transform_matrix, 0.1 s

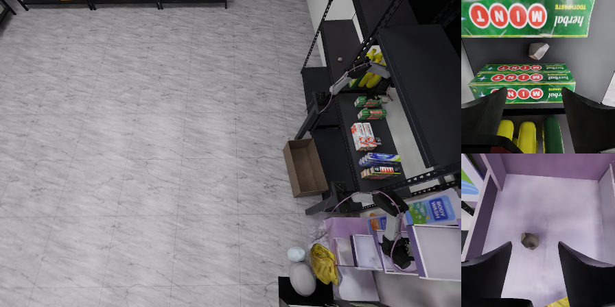R 250 -726 81, 93 1 -37, 2 -100 1, 66. L 336 333 122, 0 -30 -95, -100 0 0, 79. Camera -775 -710 1487, 0 40 -92, 100 -1 0
right matrix: 0.370 0.018 0.929 0.250 0.016 -1.000 0.013 -0.726 0.929 0.010 -0.370 0.081; gripper: 0.066
left matrix: 0.001 -1.000 -0.004 0.336 -0.953 0.000 -0.302 0.333 0.302 0.004 -0.953 0.122; gripper: 0.079

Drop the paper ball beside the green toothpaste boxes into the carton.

right matrix: 0.371 0.012 0.929 0.265 -0.011 -1.000 0.017 -0.716 0.929 -0.017 -0.371 0.056
left matrix: 0.004 -1.000 -0.010 0.333 -0.954 -0.001 -0.301 0.316 0.301 0.011 -0.954 0.092; gripper: 0.078
